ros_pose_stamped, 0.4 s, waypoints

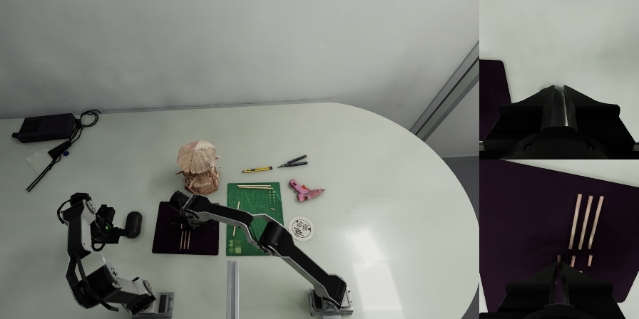R 270 170 25, 13 23 -96, -10 97 22, 3. L 192 428 95, -1 0 -100, 2 100 0, 12. Camera -106 -19 1015, 56 0 -83, -2 -100 -2
right_pose: {position: {x: 0.2696, y: 0.1699, z: 0.0246}, orientation: {x: -0.040, y: 0.990, z: 0.113, w: 0.072}}
right_gripper: {position: 0.0031}
left_pose: {position: {x: 0.1921, y: 0.4279, z: 0.0953}, orientation: {x: -0.010, y: -1.000, z: -0.001, w: 0.003}}
left_gripper: {position: 0.0117}

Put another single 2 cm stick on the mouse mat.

right_pose: {position: {x: 0.2692, y: 0.1731, z: 0.0178}, orientation: {x: -0.040, y: 0.990, z: 0.113, w: 0.072}}
right_gripper: {position: 0.0000}
left_pose: {position: {x: 0.1920, y: 0.4277, z: 0.0952}, orientation: {x: -0.010, y: -1.000, z: -0.001, w: 0.003}}
left_gripper: {position: 0.0120}
